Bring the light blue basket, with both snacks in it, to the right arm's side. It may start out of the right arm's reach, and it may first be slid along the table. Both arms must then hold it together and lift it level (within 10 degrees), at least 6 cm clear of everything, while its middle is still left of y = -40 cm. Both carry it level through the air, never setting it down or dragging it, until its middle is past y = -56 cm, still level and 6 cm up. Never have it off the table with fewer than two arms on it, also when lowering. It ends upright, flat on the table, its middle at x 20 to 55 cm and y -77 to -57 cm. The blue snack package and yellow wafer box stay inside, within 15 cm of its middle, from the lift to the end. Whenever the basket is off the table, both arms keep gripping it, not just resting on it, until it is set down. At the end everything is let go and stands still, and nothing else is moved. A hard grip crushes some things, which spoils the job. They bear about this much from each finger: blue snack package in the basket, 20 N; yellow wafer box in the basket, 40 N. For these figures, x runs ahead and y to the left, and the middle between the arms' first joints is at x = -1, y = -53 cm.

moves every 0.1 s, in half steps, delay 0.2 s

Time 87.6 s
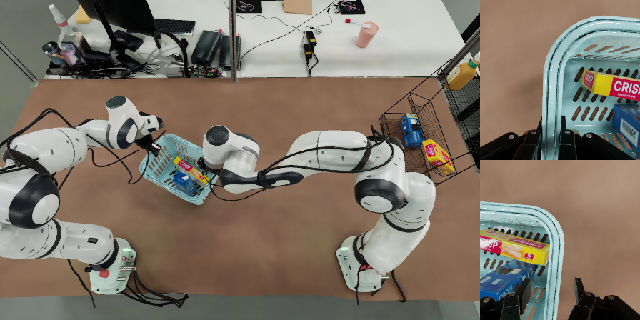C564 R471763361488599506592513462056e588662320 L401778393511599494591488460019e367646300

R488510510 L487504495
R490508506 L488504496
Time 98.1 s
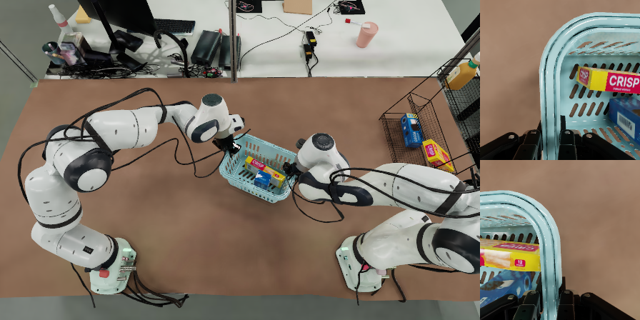C564 R555777362490599504588511454019e625647283 L487778392514599491590483459019e390663333

R498510512504498505528 L497504514506494506527
R496496516504498505518 L500490509507496504517
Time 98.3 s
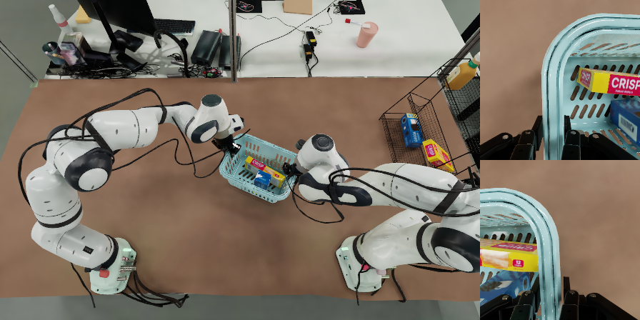C564 R555781361490599504588511454042e624647285 L486781394514599492590484460044e390664334

R496484516506498506509 L504480505505498503507
R496472516506498506500 L502470505
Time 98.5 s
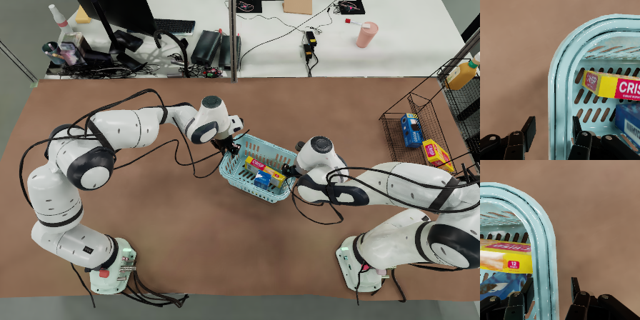C564 R556782361490599504588510454056e623647285 L486782394513599492591485461057e390665334

R499464511504498505500 L497462505
R503442506503498504533 L494436508504498502533
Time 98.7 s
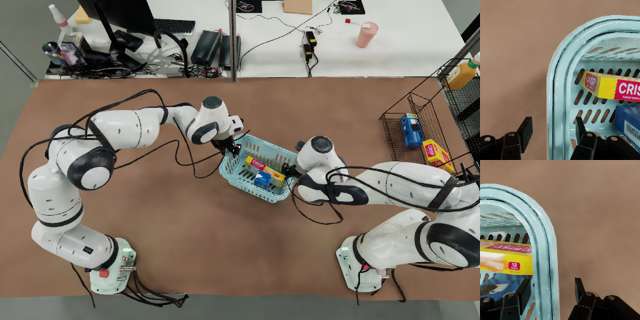C564 R555781362489599505588512455056e623647285 L486782394514599493591485461057e391665334

R506420501504498502533 L489412508503500504533
R512396495502498501531 L482386504503500504530
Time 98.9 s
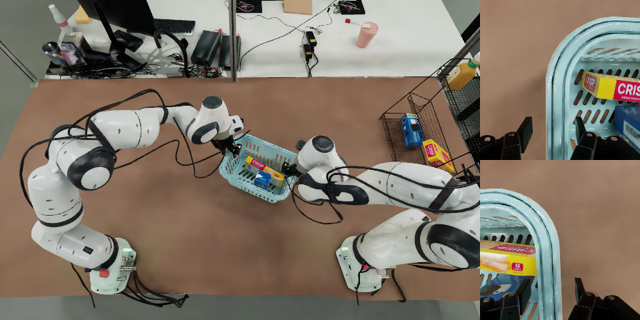C564 R555779363488599506588513455063e624647283 L487780395514599494591485461065e390664333

R516378491502500501521 L477368501500500504520
R519380490500500500511 L475370496498500504510
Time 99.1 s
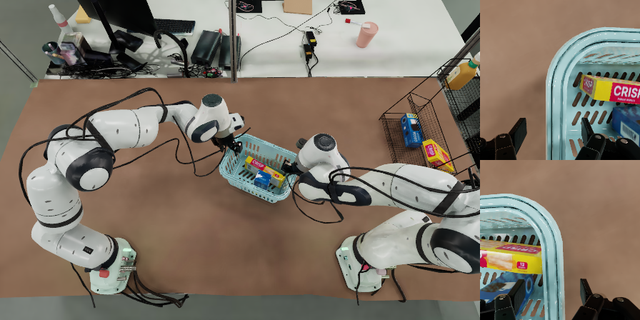C564 R555775363488599506588513455078e626647280 L487776396514599495591485460080e390663332

R521390491 L478380491
R520416492 L480408487
